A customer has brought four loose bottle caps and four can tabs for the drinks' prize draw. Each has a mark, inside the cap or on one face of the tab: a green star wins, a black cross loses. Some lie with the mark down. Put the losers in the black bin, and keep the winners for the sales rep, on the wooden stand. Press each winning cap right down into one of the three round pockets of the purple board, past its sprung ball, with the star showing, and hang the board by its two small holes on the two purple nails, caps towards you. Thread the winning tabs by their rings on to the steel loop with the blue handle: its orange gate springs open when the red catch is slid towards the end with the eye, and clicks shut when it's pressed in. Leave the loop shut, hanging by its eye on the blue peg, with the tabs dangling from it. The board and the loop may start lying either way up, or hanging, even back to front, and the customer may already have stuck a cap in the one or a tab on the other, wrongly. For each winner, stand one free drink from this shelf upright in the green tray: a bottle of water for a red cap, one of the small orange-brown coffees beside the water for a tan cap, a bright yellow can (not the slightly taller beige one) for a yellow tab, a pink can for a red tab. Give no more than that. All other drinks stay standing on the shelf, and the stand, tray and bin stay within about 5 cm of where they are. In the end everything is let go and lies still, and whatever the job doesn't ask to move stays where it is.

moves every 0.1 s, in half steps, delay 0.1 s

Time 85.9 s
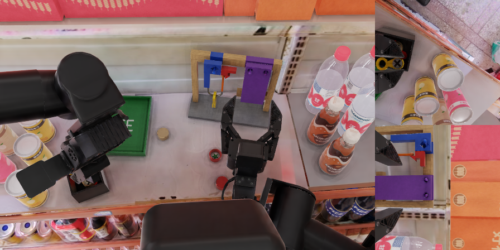C561 R524678363518500598598500482076e587700263 L422693328454587518450458576021e393604300

hold
hold
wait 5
R503498512 L500510508
R505496521 L497520515
R511494541 L499536515
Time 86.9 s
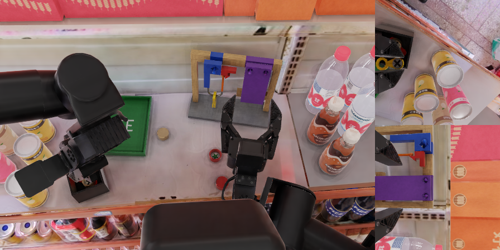C561 R524678365518500598598500482076e586700264 L421693329453586519451457576021e393604301

R512492555502500500500 L498548511
R513492550 L500540502e503516512
R511494539 L501530496e503506505
R506496525 L500514498
R504498518 L499506496
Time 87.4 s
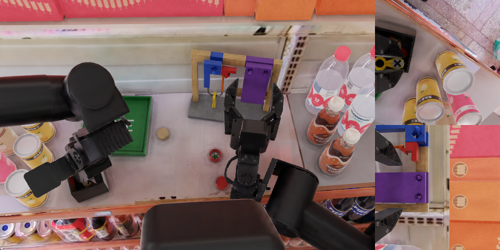C561 R526677375518500598598500482076e586699268 L421701331454586519451457576021e393608304

R502500510500500500468 L499504496500498498514
R503500503500500500468 L499504496500498498509
R500498502500500500476 L500502498498500500506
R500500502500500500489
R500500502500500500489
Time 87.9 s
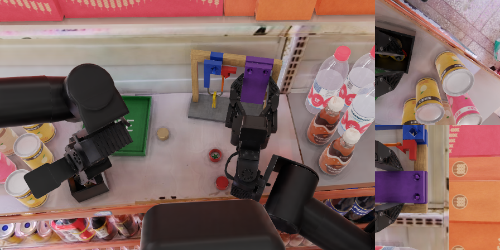C561 R526677376518499598598500482056e585699269 L421701331454586519451457576029e393608304

R500500500500500500489 L502502498
L502502498
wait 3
R500498500 L500490498
R500496500 L500478498
R499494496 L507454503500500492500
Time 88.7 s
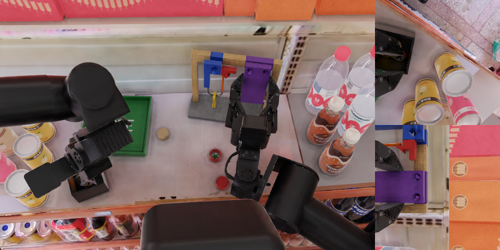C561 R526677376518500598598500482056e585699269 L421701330454587518451458576029e393608303

R498492492 L515438505500500482500
R496494484 L534440507498498464507
R495498477 L550452505494496448507
R493502471 L558458503492494438511
R493500471 L560460501491496434508
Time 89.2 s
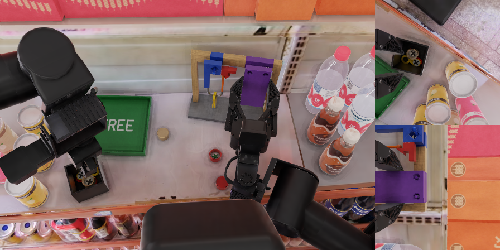C561 R526676373518500598598500482056e586699268 L430688330481597513441479578035e385608296

R493500469 L560462501491496434511
R492500465 L559464499489494435508
R486498456498492502490 L564452500491496430510
R480494449495486507490 L566448502490496426507e453568455
R467486454487466515490 L564452500488496427510
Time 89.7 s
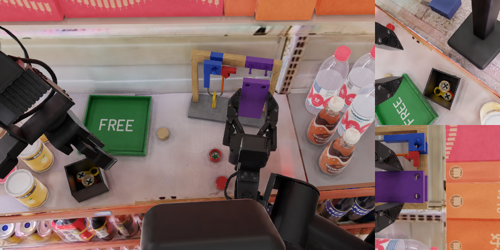C561 R523675364515500599599502485056e589698264 L447678329538593503440522577049e373620286

R457476463481448523490 L557462497487496433508
R468458466481448525490 L554470494488496437511
R468458468481450525490e604388499 L554470492488496437508
R469456470483450524490e604362499 L549470491486496440511
R469458472484448522490 L550472493484498440508
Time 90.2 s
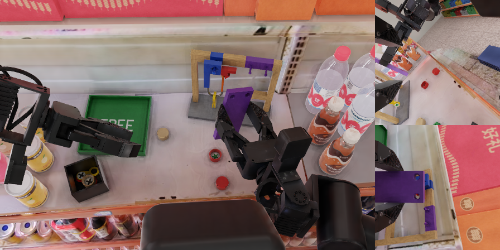C561 R510670353465518592592527530056e608681260 L464665328586552497466561571063e365635275

R469460470485448524490 L550476493486498440510
R469464472482450522490 L550478493485498442507
R470468474480450521490e527404500 L535490490487498460507
R468464476482448522490e509448514 L525496492490498474500
R468464478482448522490 L511498495495500487500
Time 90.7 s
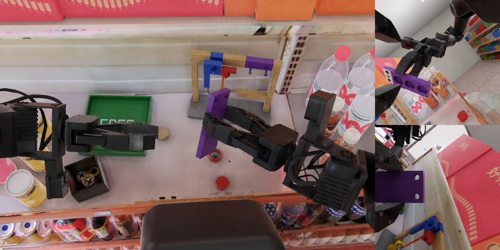C561 R498661342420518557556555562056e621655259 L476656328600505495499577564075e363640269

R464462477481448527490 L503504495
R462458478482450529490
R460460476481450527490
R470466484488462519490
R480476492492474512490
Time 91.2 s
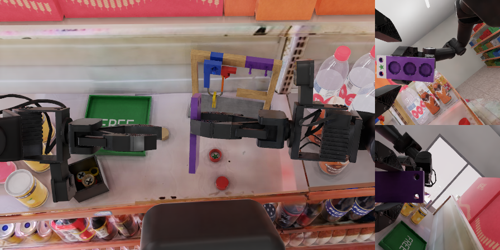C561 R488654334401504511510575566056e614664272 L477656327600501495502578563076e363641269

R491486498495488507490
R497494503
hold
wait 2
L512502497502498500500
L521504495
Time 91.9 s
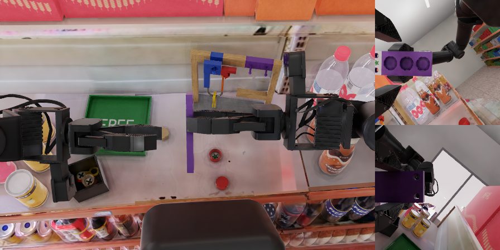C561 R486651333400500503502577564056e611666277 L478656327600502495502577563076e363641269

L539508489502498498500
L553508488503498497500
L548506485
L537502492
L524500497
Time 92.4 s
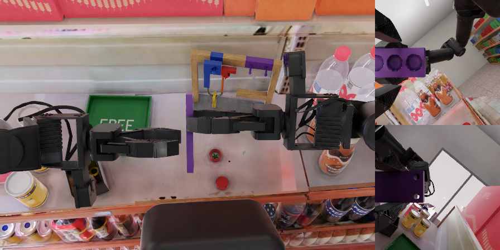C561 R486651333400500503502577564056e611666277 L487658326600501497501575566076e364643271

L516498496
L508498498498500498469
L504500499500500498468
L502500500500500500475
L500500500500500500489
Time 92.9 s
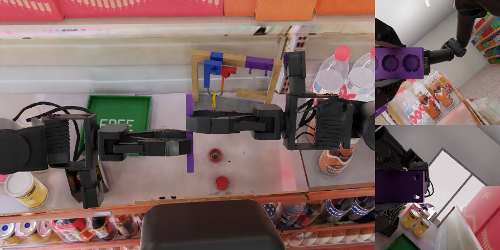C561 R486651333400500503502577564056e611666277 L490658325600500497502576565056e364644273

L500500500500500500489
L500500500500500500489
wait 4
R500498500500500500504
hold
R500500500500500500490
hold
R500500500500500500504
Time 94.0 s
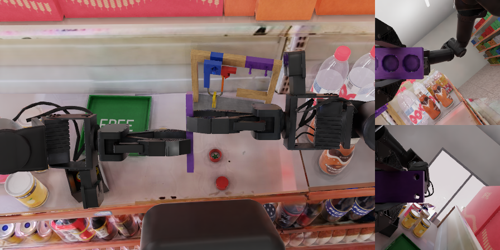C561 R486651333400500503502577564056e611666277 L490658325600500497502576565056e364644273

R500500500500500500514
R500500500500500500506
hold
hold
hold
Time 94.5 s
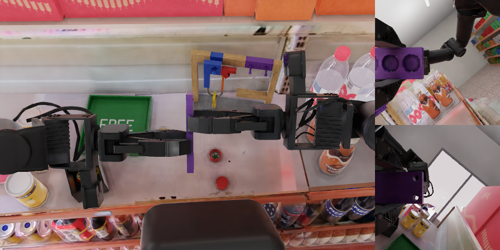C561 R486651333400500503501577564062e611666278 L490658325600501497501576565056e364644273

hold
R500500500500500500513
R500500500500500500513
R500500500500500500510
hold
hold
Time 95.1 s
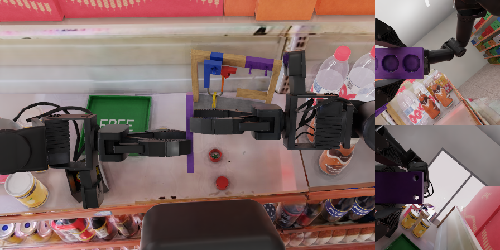C561 R486651333400500503501577564074e611666277 L490658325600501497501576565056e364643273

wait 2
R524500499 L484506502488496503490
R551500497 L470512505479494505490
R548506502 L472524514461488511490
R534508505 L482534518448482514490
R517506502 L487538517442482515490
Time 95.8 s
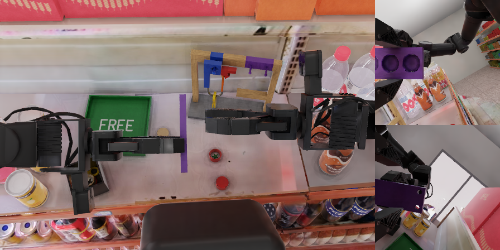C561 R494650333400499502501577564074e614663273 L487661326600506502494588546056e364643271

R507504503 L487540517440482516490
L489540517440482514490
L491542514439480512490
L491542514440478507490
L490544510440476505490
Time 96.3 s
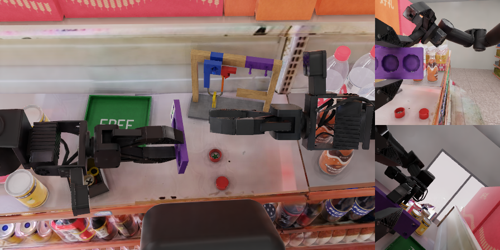C561 R495651333400499503501577564074e615662272 L484671331597522512479597490056e363644270

L492546508439472503490
L492546508440470499490
L491548506440468499490
L489548507442464499490
L491544504444460504490
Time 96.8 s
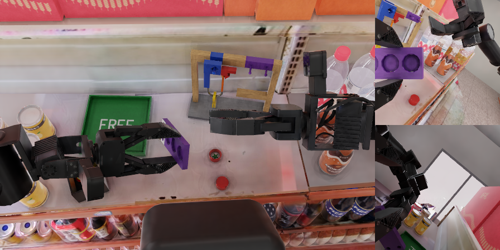C561 R495651333400499503501577564074e615662272 L482682335592532524490576435056e362644265

L491546506443456511490
L495532503452458513490
L497522503459462517490
L501516504464466520490
L505512505468468522490
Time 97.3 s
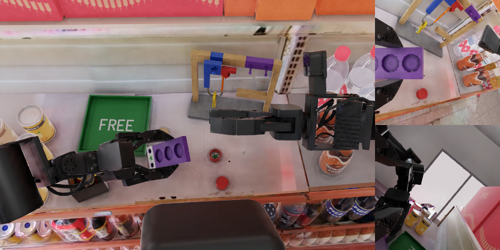C561 R495651333400499503501577564074e615662272 L479695337573558537518535408056e363642267

L506510507469468525490
L505510511467466528490
L504508518466464530490
L504512516462462533490
L504518516461462535490
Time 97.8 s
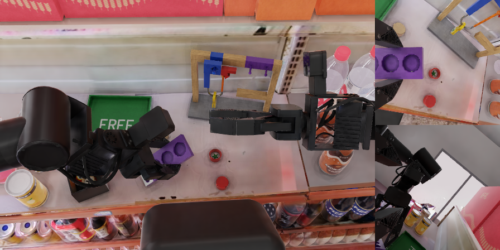C561 R495651333400499503501577564074e615662272 L477701338542585532544511411056e376637294

L500522516461460537490
L500522516468466532490
L497522515473472527490
L495538513476476522490
L496554511482478518490
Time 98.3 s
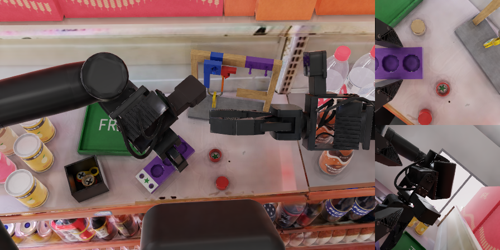C561 R495651333400499503501577564074e615662272 L476707339510599510568500427056e398626313

L497546505490488510490
L498532500
L498520500
L500512498
L498508500
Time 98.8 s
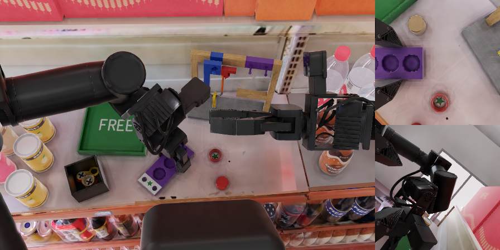C561 R495651333400499503501577564074e615662272 L476714340503600504573500432056e404627316

L498506500
L498504500
L498504500
L498504500
L498504500
L498504500
L498504500
L498504500498500500504
L498504500
L498504500
L498504498
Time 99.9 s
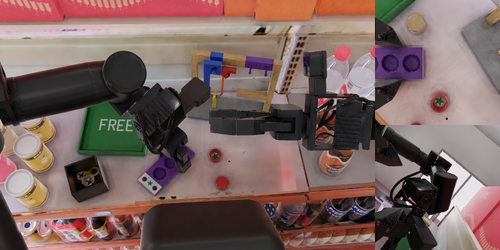C561 R495651333400499503501577564074e615662272 L476715340504600503573500432056e404627316

L498502498
L498502498500500502514
L498504498500500502508
L500500498500500500505
hold
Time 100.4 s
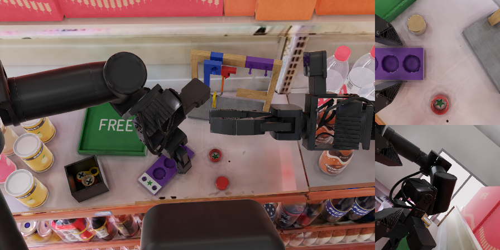C561 R495651333400499503501577564074e615662272 L476716340503600504573500432064e405627317

hold
hold
L500492500500500500511
L500486500500500500511
L497462507500508500507
L495442513500516500500
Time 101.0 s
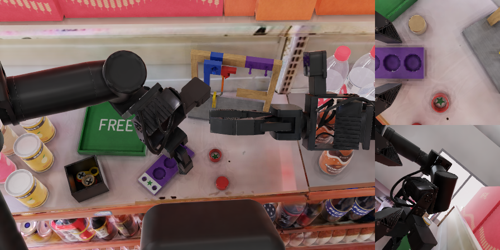C561 R495651333400499503501577564074e615662272 L476714340503600503572500431072e405627317

L496448536502532502492
L494468546502548502492
L493482551498558502486
L496488548496562501489e527470502
L486478556499574504485e509430486
